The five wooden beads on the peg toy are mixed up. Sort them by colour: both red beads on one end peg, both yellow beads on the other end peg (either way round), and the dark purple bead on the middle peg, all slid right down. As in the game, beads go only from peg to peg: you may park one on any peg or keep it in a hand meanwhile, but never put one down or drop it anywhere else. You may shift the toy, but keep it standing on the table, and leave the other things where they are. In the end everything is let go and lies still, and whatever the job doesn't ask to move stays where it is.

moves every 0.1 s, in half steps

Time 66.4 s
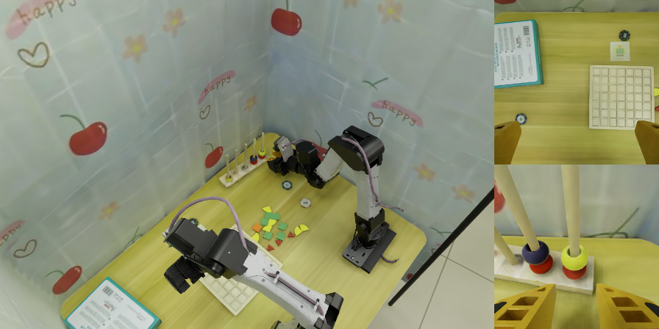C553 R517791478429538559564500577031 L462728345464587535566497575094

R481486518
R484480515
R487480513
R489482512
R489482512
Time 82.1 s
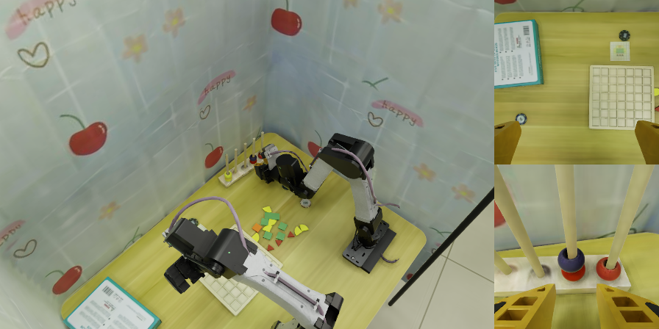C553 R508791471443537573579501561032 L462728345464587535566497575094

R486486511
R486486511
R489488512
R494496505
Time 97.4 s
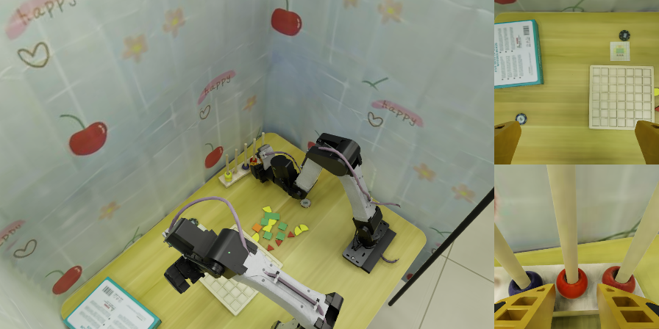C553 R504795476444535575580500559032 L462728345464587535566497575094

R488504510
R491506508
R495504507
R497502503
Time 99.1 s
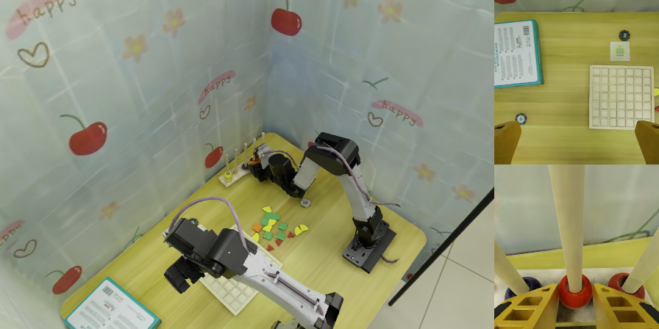C553 R502796477444536574580500561026 L462728345464587535566497575094

R501498502500500500495
R498482501500500500495
R497466500500500500505
R499436498
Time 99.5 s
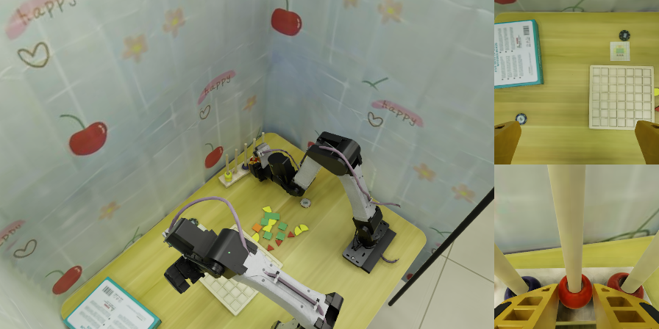C553 R503796477445539573579499561026 L462728345464587535566497575094

R499408498
R496372501508500509500
R493354501507500512500
R493348501507500512500
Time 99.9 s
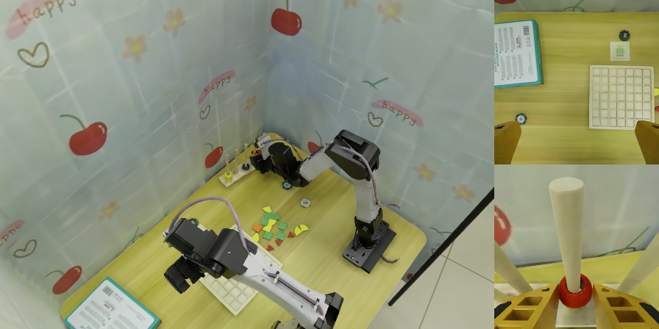C553 R503781476445541573579498561026 L462728345464587535566497575094

R493348501507500512500
R493360501507502512500
R493370501506502511500
R494392499506500511500
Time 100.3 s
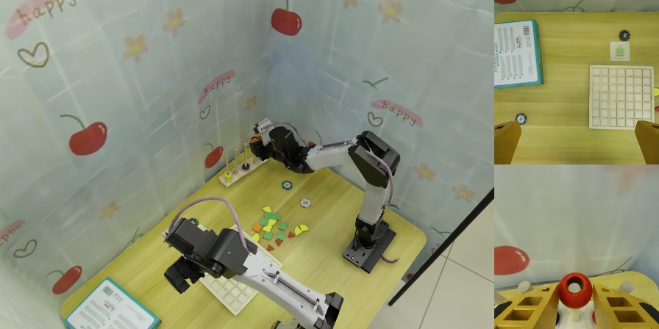C553 R503763477445540573579499561026 L462728345464587535566497575094

R494406499506500511500
R503432500505500509500
R510450502505500509500
R520466509505502506500
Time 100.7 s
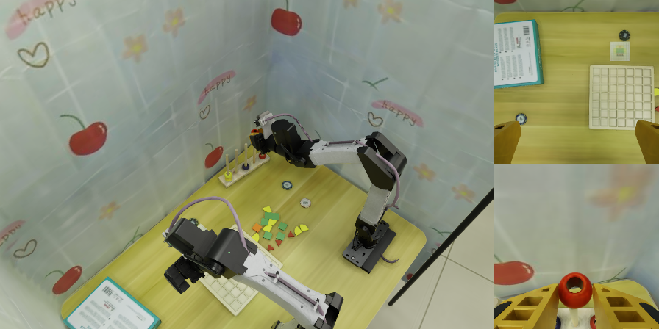C553 R504756477444538574580499560026 L462728345464587535566497575094

R530476517505502506500
R527486514504500505500
R522496508
R516508500
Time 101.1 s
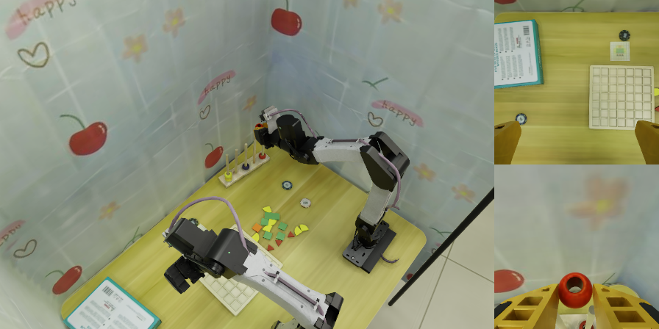C553 R507754481445536575581500559026 L462728345464587535566497575094

R517518499
R517520499
R514522499
R513520497
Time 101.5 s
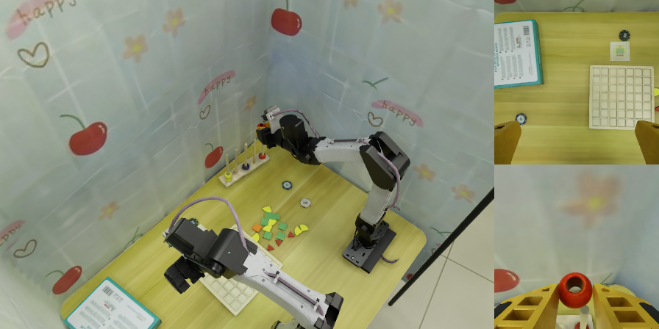C553 R509755483444535575580500560026 L462728345464587535566497575094

R512522496
R512524496
R510522497
R509520495
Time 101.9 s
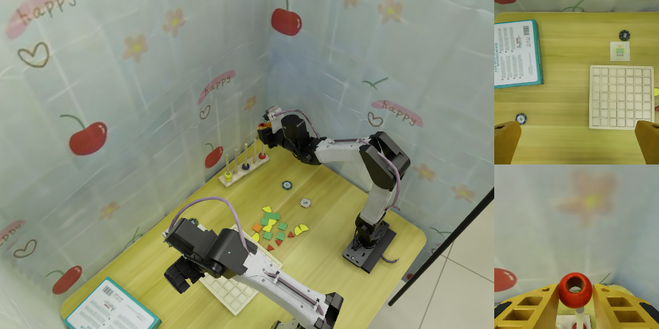C553 R510755483444535575580500560026 L462728345464587535566497575094

R506520495
R504520492
R505520493
R505520493
R505520493
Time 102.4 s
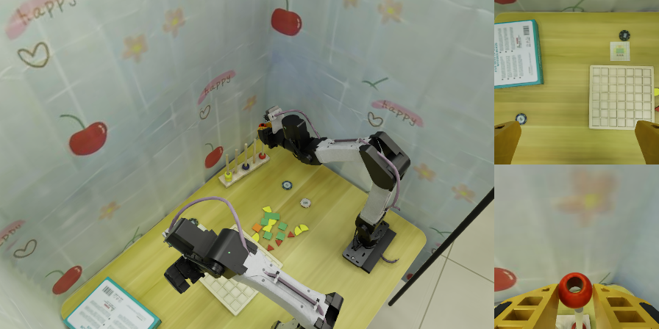C553 R510756483444535575580500560026 L462728345464587535566497575094

R505518493
R502512496
R500504497
hold
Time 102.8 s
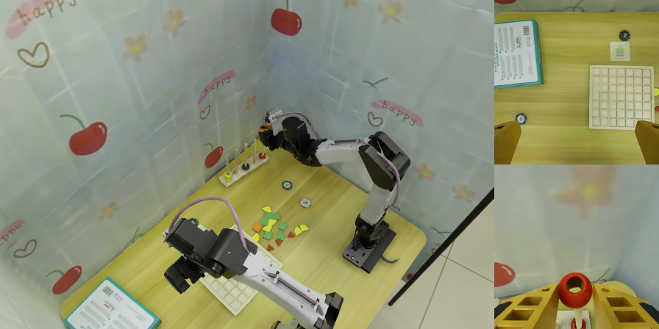C553 R511758483444536575580500560026 L462728345464587535566497575094

hold
R502504499
R503508500
R503510500
R504512502
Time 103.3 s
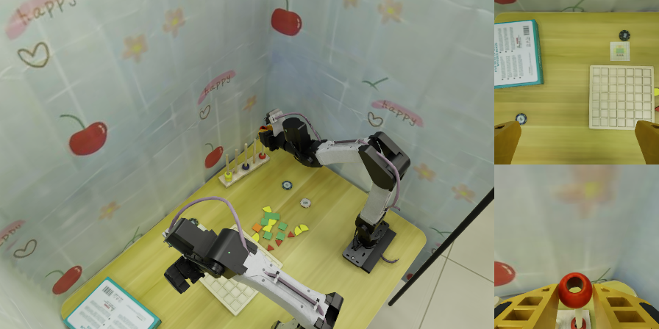C553 R511758482443535575580500560026 L462728345464587535566497575094

R504514502
R504514502
R503512503
R503512503
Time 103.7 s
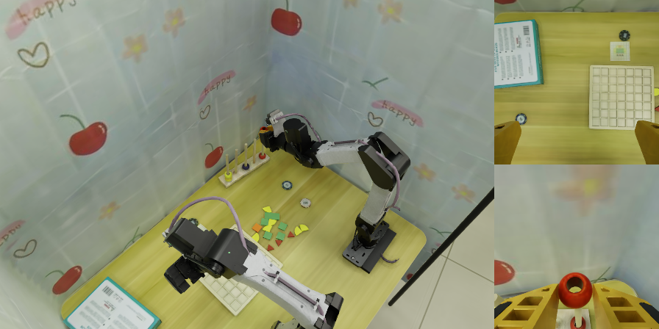C553 R511759482443535575580500560026 L462728345464587535566497575094

R503510503
R503510503
R501510504
R500508503
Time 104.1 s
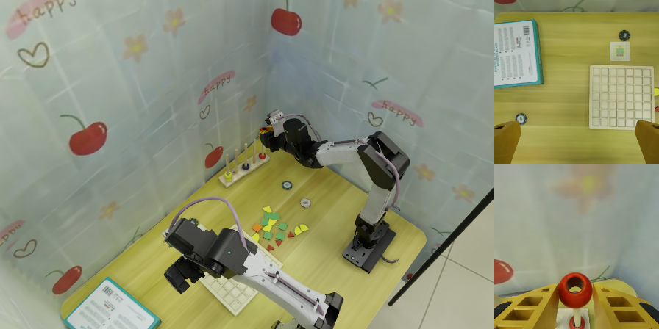C553 R511760483444535575580500560026 L462728345464587535566497575094

R500504500
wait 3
R500502500
R498504501
R498508501499498498500
